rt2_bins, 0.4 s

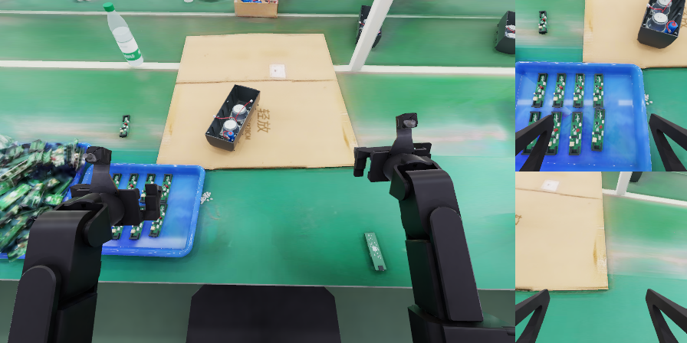R 527 -257 162, 84 -5 -55, 1 -99 11, 99. L 420 280 164, 70 1 -72, 1 -100 -1, 99. Base. Camera 219 25 597, 50 0 -87, 0 -100 0

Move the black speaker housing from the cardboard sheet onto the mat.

0 128 128 128 128 128 128 2 128 128 128 128 128 128 2 134 126 128
